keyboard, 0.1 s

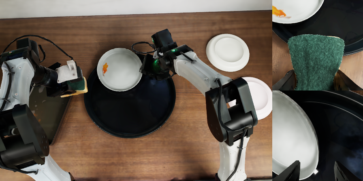R 35 846 417, -43 88 20, 88 46 -13, 42. L -232 784 331, 47 87 12, 24 0 -97, 46. Camera 905, 0 93 37, 100 0 0

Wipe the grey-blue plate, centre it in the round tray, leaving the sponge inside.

R> a4 f4 w2 x1 L> x3
